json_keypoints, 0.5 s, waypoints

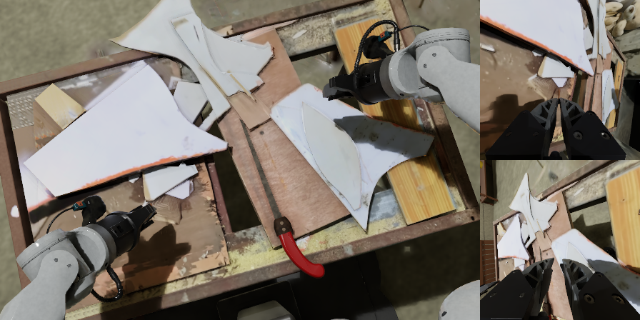R 409 -237 146, 25 47 -85, -12 -85 -51, 17. L 289 150 101, 30 -50 -82, 23 -79 57, 2. Camera 142 17 1100, 20 -5 -98, -27 -96 0
{"right": {"points": [378.3, -293.2, 247.3, 410.9, -221.4, 155.0, 406.4, -252.8, 136.4]}, "left": {"points": [253.1, 209.5, 198.9, 291.3, 141.3, 107.2, 286.2, 158.4, 94.9]}}

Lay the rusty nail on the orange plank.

{"right": {"points": [312.6, -186.0, 227.3, 348.2, -81.6, 176.4, 345.3, -102.6, 145.2]}, "left": {"points": [290.7, 184.0, 176.4, 310.9, 73.4, 133.2, 311.5, 82.4, 115.3]}}
